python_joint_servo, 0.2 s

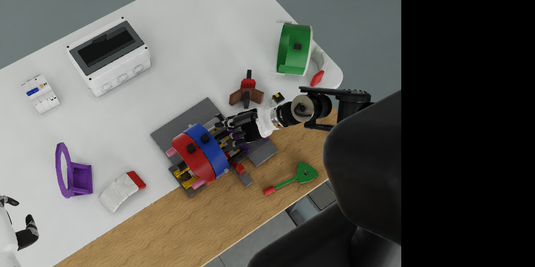R joints 35 -23 31 73 15 -23 -23, 445 -56 122, 69 67 27, 53 -23 -82, 22, tips -110 116 151, -124 163 166, -106 114 121, -122 112 104, -143 110 95. L joints -19 80 -31 -99 67 33 -4, 416 408 291, 46 -64 -61, 88 24 42, 27, tips 48 113 187, 51 176 197, 52 125 145, 71 130 131, 93 133 126. Camera 27 244 1173, 36 -22 -91, -52 -85 0
right.servo_j([0.614, -0.404, 0.550, 1.279, 0.262, -0.399, -0.395])
right.gripper.move(0.022)
right.move_thumb(-0.110, 0.116, 0.151)
right.move_index(-0.124, 0.163, 0.166)
right.move_middle(-0.106, 0.114, 0.121)
right.move_ring(-0.122, 0.112, 0.104)
right.move_little(-0.143, 0.110, 0.095)
left.servo_j([-0.338, 1.395, -0.536, -1.721, 1.166, 0.578, -0.061])
left.gripper.move(0.027)
left.move_thumb(0.048, 0.113, 0.187)
left.move_index(0.051, 0.176, 0.197)
left.move_middle(0.052, 0.125, 0.145)
left.move_ring(0.071, 0.130, 0.131)
left.move_little(0.093, 0.133, 0.126)

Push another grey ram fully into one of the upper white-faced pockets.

right.servo_j([0.616, -0.403, 0.549, 1.280, 0.262, -0.396, -0.399])
right.gripper.move(0.000)
right.move_thumb(-0.111, 0.116, 0.151)
left.gripper.move(0.030)
left.move_index(0.051, 0.175, 0.197)
